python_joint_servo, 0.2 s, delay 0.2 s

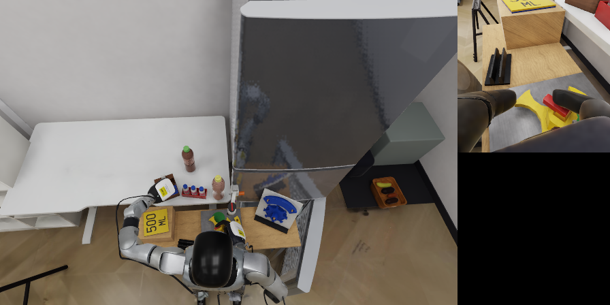R joints 21 -33 50 -10 -16 10 -28, 201 14 -5, 16 86 -48, 99 -17 2, 42, tips -19 94 191, -20 149 198, -18 100 111, -38 101 108, -57 105 101. L joints -21 69 -33 30 81 -30 33, 372 291 67, 33 17 -93, 62 -78 8, 31, tips 10 96 192, 12 144 195, 12 102 112, 31 108 109, 50 113 101. Camera -126 -32 1278, 53 0 -85, 4 -100 2
right.servo_j([0.372, -0.583, 0.874, -0.172, -0.276, 0.181, -0.485])
right.gripper.move(0.042)
right.move_thumb(-0.019, 0.094, 0.191)
right.move_index(-0.020, 0.149, 0.198)
right.move_middle(-0.018, 0.100, 0.111)
right.move_ring(-0.038, 0.101, 0.108)
right.move_little(-0.057, 0.105, 0.101)
left.servo_j([-0.375, 1.209, -0.581, 0.520, 1.412, -0.525, 0.574])
left.gripper.move(0.031)
left.move_thumb(0.010, 0.096, 0.192)
left.move_index(0.012, 0.144, 0.195)
left.move_middle(0.012, 0.102, 0.112)
left.move_ring(0.031, 0.108, 0.109)
left.move_little(0.050, 0.113, 0.101)

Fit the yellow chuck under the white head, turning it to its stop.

right.servo_j([0.373, -0.581, 0.883, -0.170, -0.278, 0.203, -0.470])
right.gripper.move(0.040)
right.move_thumb(-0.019, 0.095, 0.190)
left.servo_j([-0.418, 1.140, -0.620, 0.642, 1.485, -0.503, 0.648])
left.gripper.move(0.032)
